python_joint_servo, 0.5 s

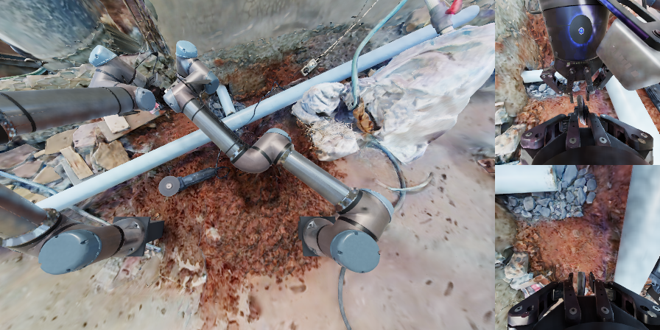R joints -42 -187 25 -97 113 -56, 656 249 360, -16 40 -90, -95 -30 4, 36. L joints 75 -58 99 -141 -112 -117, 646 288 384, 4 -40 -92, -98 -19 4, 16. Camera 136 -104 1029, 27 0 -96, 0 -100 0
right.servo_j([-0.738, -3.268, 0.439, -1.685, 1.965, -0.980])
right.gripper.move(0.036)
left.servo_j([1.308, -1.004, 1.725, -2.453, -1.963, -2.048])
left.gripper.move(0.016)

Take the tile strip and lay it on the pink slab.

right.servo_j([-0.812, -3.304, 0.539, -1.766, 1.959, -0.994])
left.servo_j([1.393, -1.050, 1.719, -2.368, -1.989, -1.978])
left.gripper.move(0.000)
